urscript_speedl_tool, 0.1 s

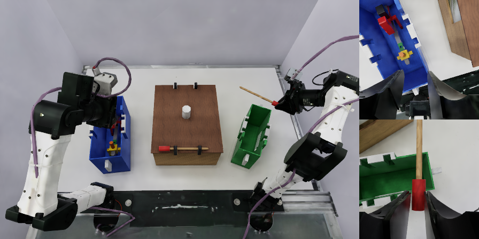R 382 683 480, -65 59 48, 56 -5 83, 18. L -233 615 373, 18 77 61, 96 0 -29, 35. Camera 944, 0 86 51, 100 0 0

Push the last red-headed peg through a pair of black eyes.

speedl(in_tool([0.060, 0.053, 0.110, 0.30, 0.06, -0.39]), a=5) # right
rq_move(255) # right
speedl(in_tool([0.000, 0.000, 0.000, 0.05, -0.01, 0.00]), a=5) # left
rq_move(150) # left
